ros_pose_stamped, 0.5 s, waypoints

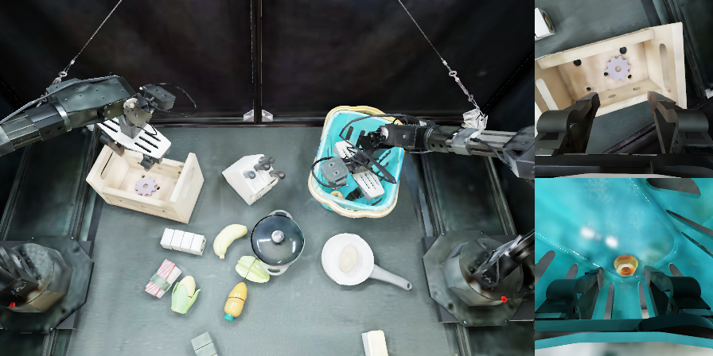R 208 -196 27, -16 35 -92, -90 -43 0, 49. L 230 264 153, 2 19 -98, 48 86 18, 56. Camera -160 -5 850, 44 -2 -90, -1 -100 1
right_pose: {position: {x: 0.2080, y: -0.1959, z: 0.0271}, orientation: {x: -0.829, y: 0.525, z: 0.165, w: 0.104}}
right_gripper: {position: 0.0487}
left_pose: {position: {x: 0.2303, y: 0.2644, z: 0.1533}, orientation: {x: -0.249, y: -0.964, z: -0.097, w: 0.016}}
left_gripper: {position: 0.0561}

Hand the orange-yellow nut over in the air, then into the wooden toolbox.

right_pose: {position: {x: 0.2065, y: -0.1965, z: 0.0174}, orientation: {x: -0.832, y: 0.521, z: 0.164, w: 0.099}}
right_gripper: {position: 0.0478}
left_pose: {position: {x: 0.2322, y: 0.2621, z: 0.1686}, orientation: {x: -0.254, y: -0.963, z: -0.091, w: 0.006}}
left_gripper: {position: 0.0549}
